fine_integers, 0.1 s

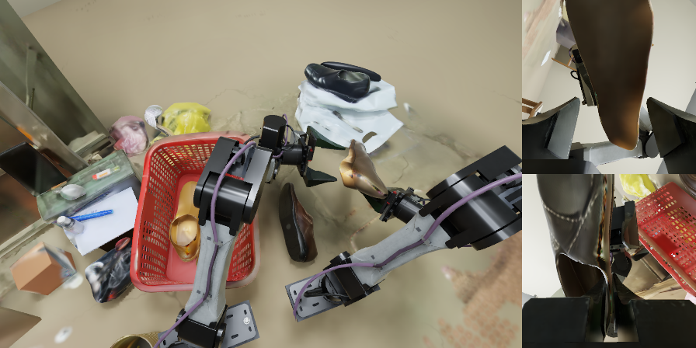R 184 -302 284, 89 36 -28, -44 53 -73, 5. L 270 -270 281, -31 -94 -13, 46 -27 85, 86. Camera -18 35 895, 46 -16 -88, -33 -95 0
18375,-30157,28436,-10856,15143,-3327,534,27010,-26999,28061,17309,1949,-6429,8637

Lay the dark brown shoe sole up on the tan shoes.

18375,-30151,28447,-10833,15148,-3305,0,26871,-27745,28679,17153,2052,-6302,8700
